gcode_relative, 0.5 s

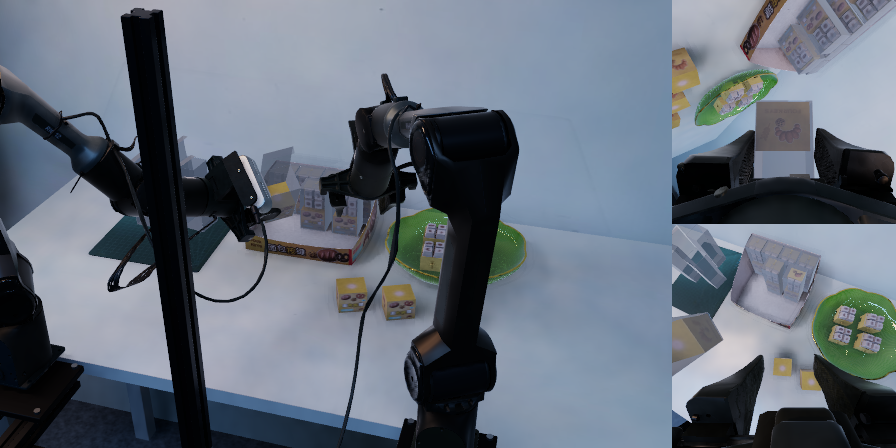R 330 -108 175, 46 24 -85, 42 -91 -3, 61. L 289 36 188, 78 -50 -38, 63 58 52, 47. Camera -732 -358 803, 82 23 -52, 26 -96 0

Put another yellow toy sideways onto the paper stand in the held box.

T1 G91 G1 X48.5 Y-40.1 Z-35.3 A-3.0 B5.1 C-8.5 S61.6
T2 G91 G1 X-8.4 Y-11.9 Z-18.3 A-15.1 B12.4 C-0.7 S36.6
